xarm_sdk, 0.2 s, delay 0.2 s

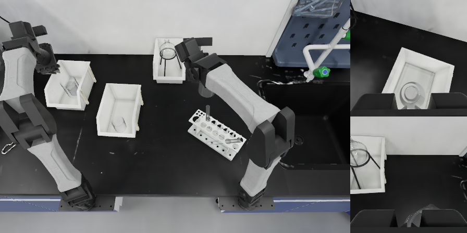R 406 -128 204, 75 -20 -63, -13 -98 15, 5. L 464 450 177, 61 15 -78, 29 -96 4, 13. Camera -141 -31 827, 52 0 -86, 0 -100 0
right.set_servo_cartesian([405.6, -128.4, 204.4, 167.0, -49.5, 2.1])
right.set_gripper_position(62)
left.set_servo_cartesian([464.3, 449.8, 176.7, 176.8, -38.5, 18.9])
left.set_gripper_position(144)

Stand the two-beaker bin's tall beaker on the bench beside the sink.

right.set_servo_cartesian([404.4, -229.4, 147.9, 173.5, -54.2, -21.4])
right.set_gripper_position(0)
left.set_gripper_position(154)
